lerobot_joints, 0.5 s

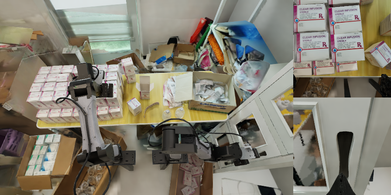R joints -97 77 22 41 -9 -2, -20 -541 159, 4 -97 -24, -100 -4 0, 0. L joints 11 76 100 -83 5 11, 278 197 322, 50 1 -87, -1 -100 -2, 94. Camera -135 -36 960, 50 1 -87, -2 -100 -2
{"right_j1.pos": -96.8, "right_j2.pos": 77.1, "right_j3.pos": 22.3, "right_j4.pos": 40.8, "right_j5.pos": -9.1, "right_j6.pos": -1.7, "right_grip.pos": 0, "left_j1.pos": 11.2, "left_j2.pos": 76.4, "left_j3.pos": 99.6, "left_j4.pos": -83.4, "left_j5.pos": 5.4, "left_j6.pos": 10.7, "left_grip.pos": 100}

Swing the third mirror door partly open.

{"right_j1.pos": -96.1, "right_j2.pos": 90.7, "right_j3.pos": 32.1, "right_j4.pos": 47.8, "right_j5.pos": -8.4, "right_j6.pos": -1.0, "right_grip.pos": 14, "left_j1.pos": 11.2, "left_j2.pos": 76.4, "left_j3.pos": 99.6, "left_j4.pos": -83.4, "left_j5.pos": 5.4, "left_j6.pos": 10.7, "left_grip.pos": 100}
